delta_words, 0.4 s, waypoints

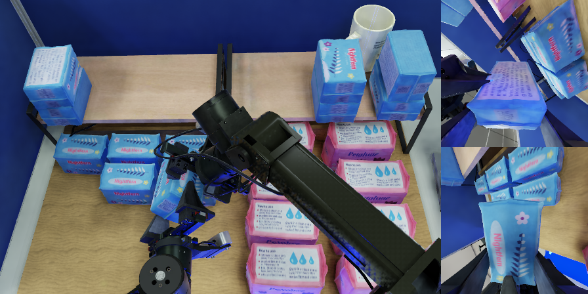R -101 652 355, -60 79 14, 77 62 -17, 58. L -117 664 331, -2 7 100, -62 78 -7, 87. Camera 859, -5 83 55, 100 6 0

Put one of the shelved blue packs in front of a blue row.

R up 1 away 1 tipaway 0 close 41 L right 1 near 13 tipaway 0 open 2
